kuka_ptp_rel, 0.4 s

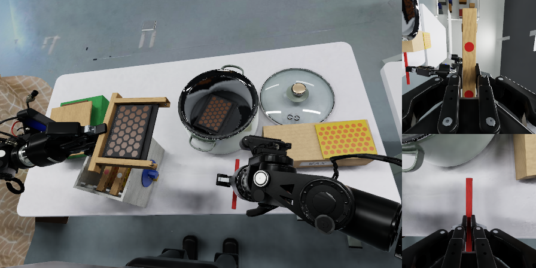R joints 69 -48 -5 113 -31 12 -43, 293 -163 92, 17 26 -95, -3 -96 -27, 9. L joints -47 55 -11 -93 37 -37 -44, 337 105 318, 27 -96 8, 0 8 100, 21. Camera 166 -195 726, 38 20 -90, 10 -98 -18

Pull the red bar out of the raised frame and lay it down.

R: PTP_REL {A1 12.73, A2 15.87, A3 -20.45, A4 -6.82, A5 4.66, A6 -10.17, A7 -0.38}
R: GRIP(0.0)
L: GRIP(0.0)
